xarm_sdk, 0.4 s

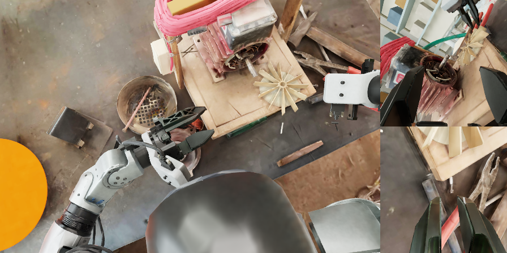R 207 -305 66, 39 24 -89, 89 -35 30, 14. L 209 -36 132, 15 -99 1, -52 -9 -85, 57. Camera 114 22 670, 18 -6 -98, -31 -95 0
right.set_servo_cartesian([206.8, -305.0, 66.5, 161.4, -20.5, 75.1])
right.set_gripper_position(146)
left.set_servo_cartesian([208.6, -36.3, 132.5, -89.3, -31.7, -171.7])
left.set_gripper_position(593)

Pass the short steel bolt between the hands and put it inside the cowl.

right.set_servo_cartesian([215.2, -310.7, 62.5, 167.5, -20.3, 70.2])
right.set_gripper_position(139)
left.set_servo_cartesian([208.6, -36.4, 132.7, -89.3, -31.7, -171.7])
left.set_gripper_position(598)
